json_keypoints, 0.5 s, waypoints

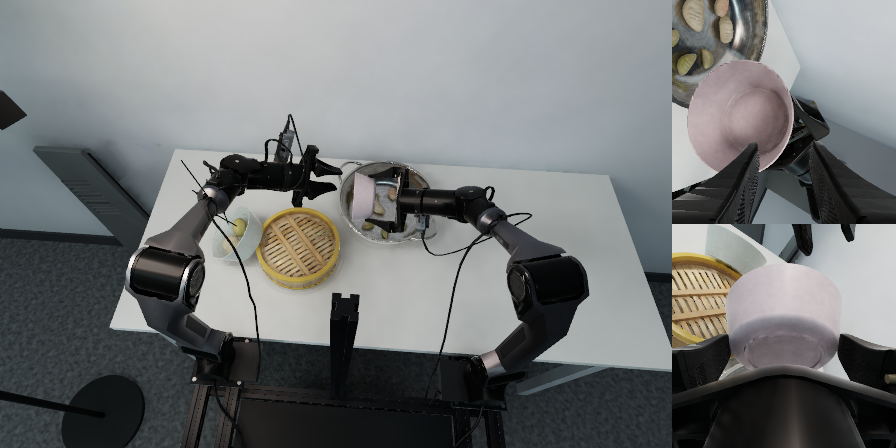R 351 -29 215, 28 87 -41, 81 0 58, 97. L 350 68 283, 34 -85 -41, 41 -26 88, 33. Camera -188 26 981, 52 3 -86, 8 -100 1
{"right": {"points": [317.0, -132.7, 264.0, 303.6, -28.9, 181.3, 398.7, -28.3, 249.0]}, "left": {"points": [308.6, 169.5, 331.5, 360.7, 61.2, 305.9, 338.8, 74.8, 259.2]}}

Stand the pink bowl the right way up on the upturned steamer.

{"right": {"points": [315.9, -133.0, 261.5, 309.2, -29.2, 183.6, 390.6, -28.6, 241.4]}, "left": {"points": [330.2, 120.8, 312.8, 382.6, 12.4, 287.7, 360.3, 26.2, 240.3]}}
